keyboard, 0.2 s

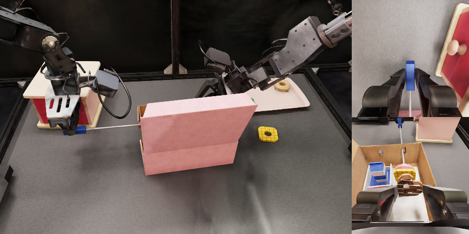R 45 460 501, -80 60 -2, -4 -1 100, 42. L -233 460 451, 0 100 0, -16 0 99, 14. Camera 530, 0 69 73, 100 0 0

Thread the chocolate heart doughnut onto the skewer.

R> a5 f6 x42 L> x14
